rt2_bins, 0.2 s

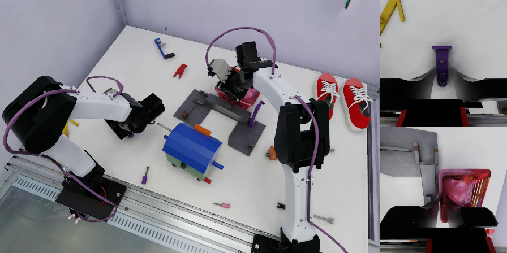R 461 -15 61, 29 46 -84, 95 -20 23, 19. L 228 318 21, 33 69 -65, 91 -40 3, 47. Camera -153 -67 800, 50 17 -85, 33 -94 1

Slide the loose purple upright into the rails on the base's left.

0 128 128 128 128 128 128 198 128 128 128 128 128 128 119
